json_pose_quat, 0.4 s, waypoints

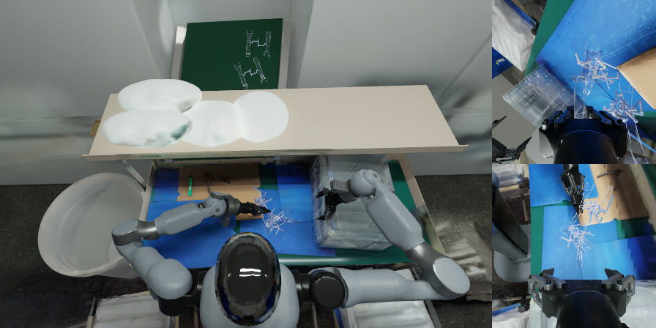R 352 -306 253, 5 40 -91, 99 -12 0, 102. L 386 -96 151, 13 -81 -57, 67 49 -56, 21. Camera -85 -7 1368, 52 1 -85, -1 -100 -2
{"right": {"position": [0.352, -0.306, 0.253], "rotation": [0.137, -0.733, -0.647, -0.156], "gripper": 0.102}, "left": {"position": [0.386, -0.096, 0.151], "rotation": [0.218, 0.291, 0.836, -0.411], "gripper": 0.021}}

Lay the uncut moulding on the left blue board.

{"right": {"position": [0.352, -0.306, 0.252], "rotation": [0.137, -0.734, -0.647, -0.157]}, "left": {"position": [0.366, -0.071, 0.116], "rotation": [0.260, 0.487, 0.776, -0.305], "gripper": 0.000}}
